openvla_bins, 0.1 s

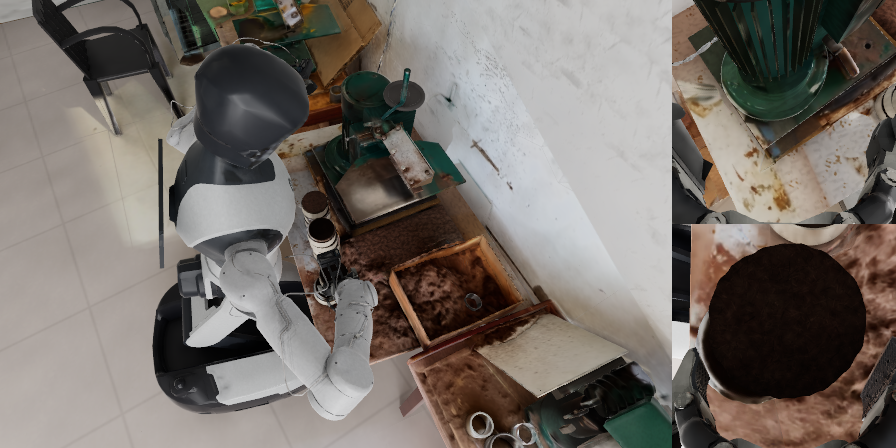R 2 186 1365, -23 -7 97, 93 -33 19, 119. L -85 -406 1434, 80 44 41, -20 84 -51, 120. Camera 1317, -1 -52 -85

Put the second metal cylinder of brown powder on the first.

128 128 128 128 128 128 246 128 128 128 128 128 128 255
